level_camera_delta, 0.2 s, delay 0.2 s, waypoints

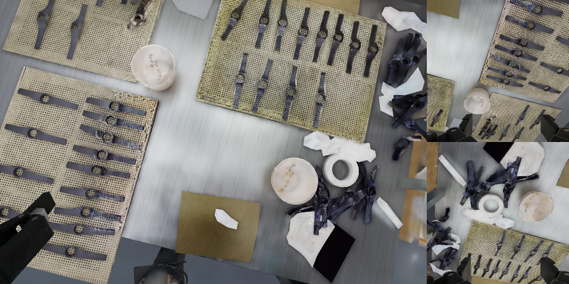R 439 286 -155, -3 87 49, -100 1 -7, 88. L -247 277 -52, -6 86 50, -100 -1 -10, 88. Camera 708, 4 99 10, 100 -4 0

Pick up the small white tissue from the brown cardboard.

R474529525487491505500
